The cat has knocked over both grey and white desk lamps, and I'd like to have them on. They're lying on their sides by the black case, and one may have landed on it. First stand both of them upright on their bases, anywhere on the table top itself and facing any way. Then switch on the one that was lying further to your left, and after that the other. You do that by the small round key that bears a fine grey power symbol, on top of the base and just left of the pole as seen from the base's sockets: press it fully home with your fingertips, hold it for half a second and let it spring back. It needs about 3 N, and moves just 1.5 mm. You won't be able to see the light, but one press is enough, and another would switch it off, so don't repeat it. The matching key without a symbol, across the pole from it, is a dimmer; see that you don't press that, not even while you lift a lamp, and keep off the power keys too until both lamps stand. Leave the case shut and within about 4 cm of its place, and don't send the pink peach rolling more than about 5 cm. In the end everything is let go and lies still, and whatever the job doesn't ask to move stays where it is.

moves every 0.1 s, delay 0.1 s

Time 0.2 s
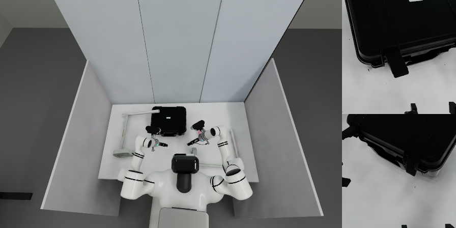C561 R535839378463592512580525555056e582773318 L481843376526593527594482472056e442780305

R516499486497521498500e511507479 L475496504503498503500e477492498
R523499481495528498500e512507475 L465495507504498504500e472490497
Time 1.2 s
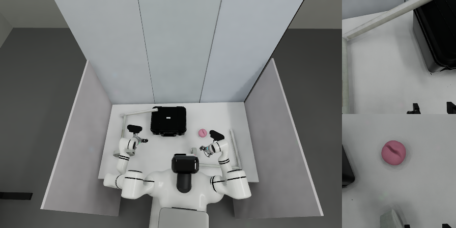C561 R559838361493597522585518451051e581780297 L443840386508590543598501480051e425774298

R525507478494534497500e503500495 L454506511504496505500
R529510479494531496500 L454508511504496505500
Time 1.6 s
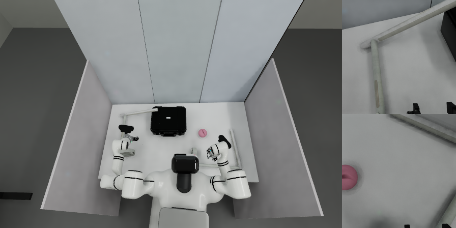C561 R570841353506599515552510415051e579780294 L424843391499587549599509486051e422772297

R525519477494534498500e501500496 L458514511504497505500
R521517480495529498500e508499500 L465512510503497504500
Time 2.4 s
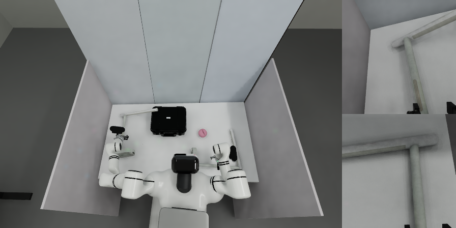C561 R582851341515599499495500400051e579780293 L404849397490583555598517492051e421771299

hold
hold
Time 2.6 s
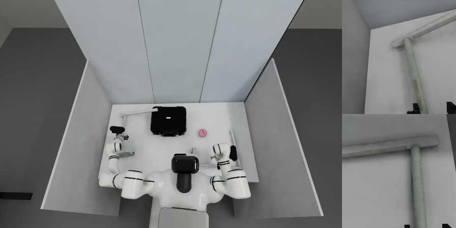C561 R583851342515599499495500400051e580780293 L404849397490583555598517492051e421771299

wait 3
R500506499 L497504503500498500500
R501512499 L494509505500496500500
R503522498 L492519509500495500500
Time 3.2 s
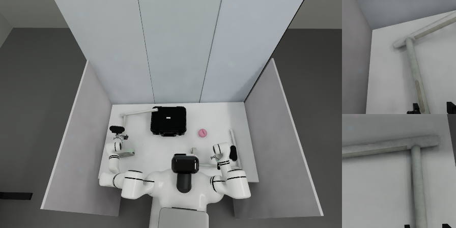C561 R583852342515599499495500400050e580780293 L403850398488583555598518494051e422771300

R504530498e516497496 L491526514500495500500
R503527498e520496499 L495523514500497500500
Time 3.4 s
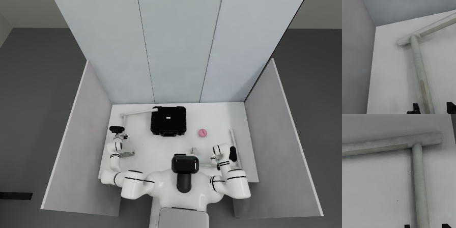C561 R583857341515599499495500400050e581780292 L401854400486583555598518498051e423771304

R507521499 L499517512
R505515500 L500512509
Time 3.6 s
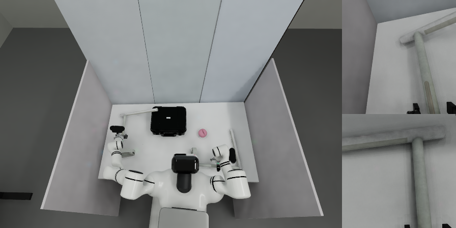C561 R584862341515599499495499400050e584779292 L400859402485582555598518500051e425771309

R501511499 L500510506
R500506500e512497502 L501505504
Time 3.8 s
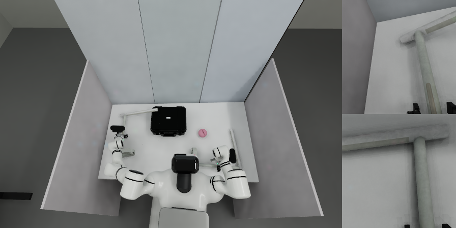C561 R585865341515599499495500400050e585779292 L400861404485582555598518500051e426770312

R500502500e512497503 L502503501
R502500501 L502501499
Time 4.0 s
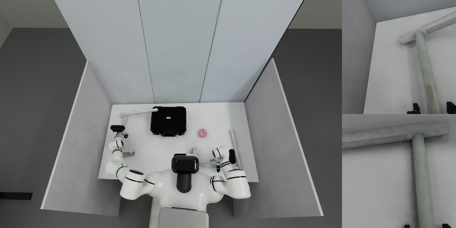C561 R585866341515599498495499400050e587779292 L400861405485582555598518500051e427770314

L501501499
L501502499
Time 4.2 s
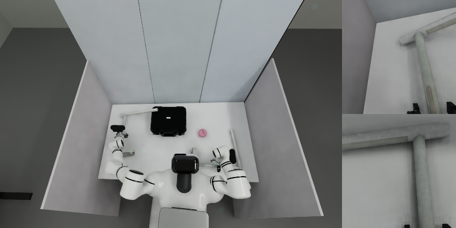C561 R585866341515599499495499400050e588778293 L400861405485582555598518500051e427770314

L500502498
hold
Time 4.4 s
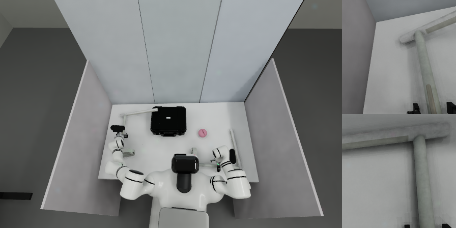C561 R585866341515599499495499400050e588778293 L400862405485583555598518500051e427770314

hold
hold
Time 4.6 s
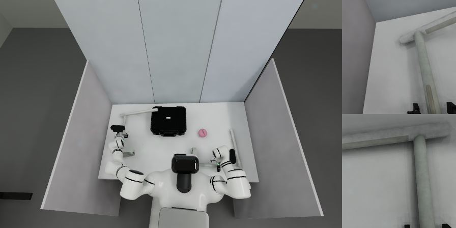C561 R585866341515599499495499400050e588778293 L400862405485582555598518500051e427770314

hold
R500500500500500500460 L500501499500500500460
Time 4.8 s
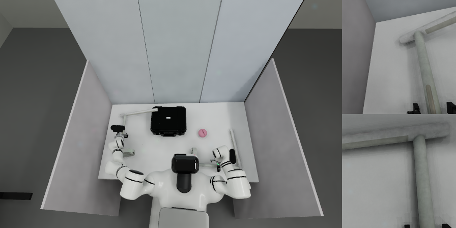C561 R585866341515599499495499400050e588778293 L400862405485582555598518500051e427770314

R500500500500500500460 L500501499500500500460
R500500500500500500461 L500500499500500500461
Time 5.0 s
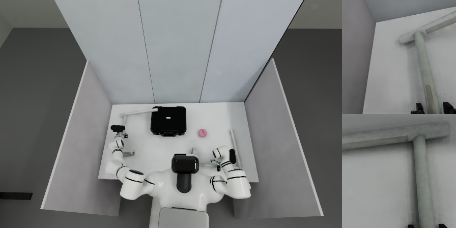C561 R585866341515599499495500400030e588778293 L400862405485582555598518500030e427770314

R500500500500500500480 L500500500500500500479
R500500500500500500479 L500500500500500500480
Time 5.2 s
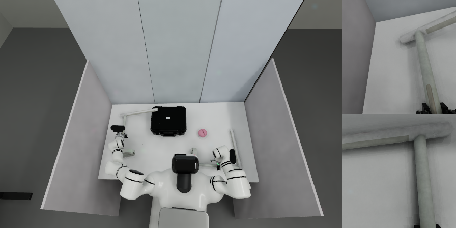C561 R585866341515599499495500400022e588778293 L400862405485582555598518500021e427770314

R500500500500500500479 L500500500500500500479
R500495500 L500496500500500498490
R501491501500500499490 L501492500500500495490
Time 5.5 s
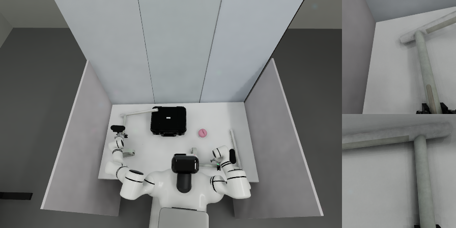C561 R585866341515599499495499400022e588778293 L400862404486583555599517499021e426770314

R504482503500499497490 L500483500502499491490
R506474505501498496490e514494511 L498475502503499489490
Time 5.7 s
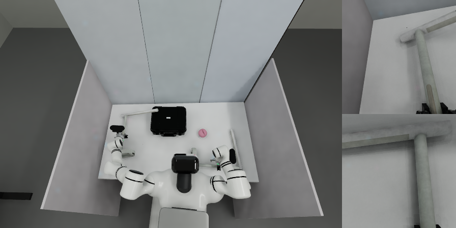C561 R585863340516599498495499400022e588778293 L401861403490584554599513499021e425769313

R512468513501494495490e520491517 L497466500504499490490
R518465519501490494490 L498459498505499492490
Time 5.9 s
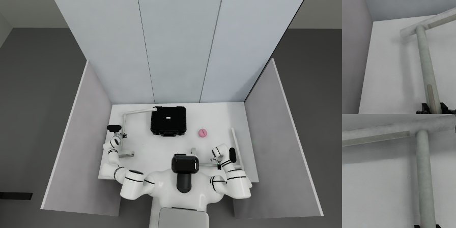C561 R586858341518598499497499400022e591777295 L401856403496584555600505499022e422768310

R521464525501488492490 L500458491505499496490
R520465527501487491490 L501460486505498500490
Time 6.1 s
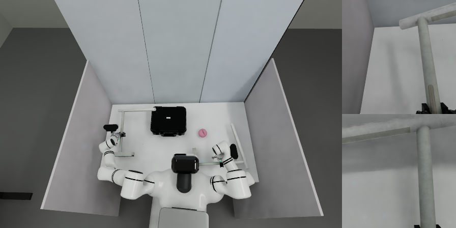C561 R589851345523597500505499400022e594776299 L401848402500582557600500500022e418767305

R520465529502486491490 L503463481505498501490
R520465529503486491490 L504464478505497501490
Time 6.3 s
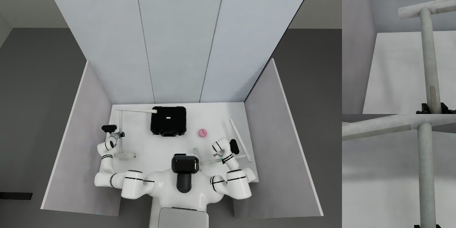C561 R593845350528596503515499401022e596774304 L402841398499580560600499502022e416767297

R520464528504487490490 L506465478505495501490
R519464528504487489490 L509465479505495501490
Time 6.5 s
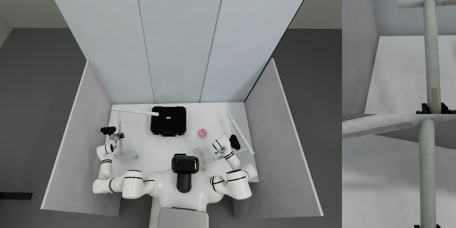C561 R596838355533594507524499403022e598772308 L403834393497579562600499505022e416767289

R519462526505490486490 L515467480505493501490
R519460525507493484490 L518468480505491501490
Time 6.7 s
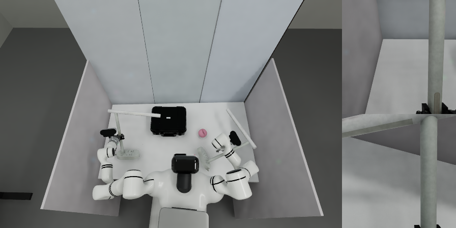C561 R600832359540591513533499406021e599769312 L405828388494577563600500510022e417768283

R514459526508496483490 L524473481505488501490
R508460527508499483490 L525478482505486502490
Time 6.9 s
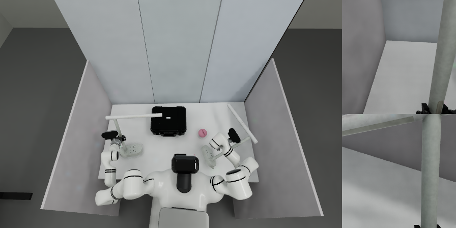C561 R603824363549585518537499407021e599767316 L409823384489576564598500517022e422771278

R501467527507500487490 L524484487504487502490
R497474525505499491490 L522488491503487501490
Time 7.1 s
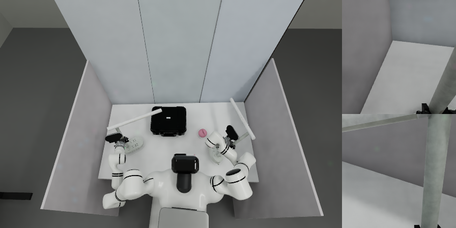C561 R604817368558579522537499407022e596766321 L414820379481574565596500527022e431776275

R497481520504500494490 L514491495503490501490
R497487514503500496490 L510491500503494500490e507502500
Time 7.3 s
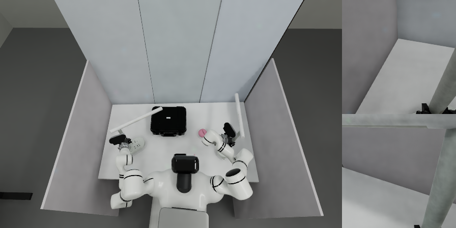C561 R604813372562575524537499407022e594764326 L418819377476574563593501536022e438779275

R499492508e503486514 L504492502503497500490e495498499
R503493505 L500493503
